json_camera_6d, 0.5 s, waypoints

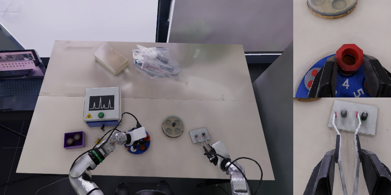R 294 248 914, -32 -25 91, 90 -39 21, 31. L -3 199 954, 75 10 65, 27 86 -44, 30. Camera 985, 0 -43 -90
{"right": {"position": [0.294, 0.248, 0.914], "rotation": [-0.300, -0.887, -0.351, 0.900, -0.385, 0.206], "gripper": 0.031}, "left": {"position": [-0.003, 0.199, 0.954], "rotation": [0.608, -0.503, -0.615, 0.266, 0.858, -0.440], "gripper": 0.030}}

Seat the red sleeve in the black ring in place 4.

{"right": {"position": [0.294, 0.248, 0.914], "rotation": [-0.305, -0.885, -0.351, 0.896, -0.392, 0.209], "gripper": 0.028}, "left": {"position": [-0.006, 0.195, 0.942], "rotation": [0.757, -0.484, -0.439, 0.285, 0.849, -0.446], "gripper": 0.000}}
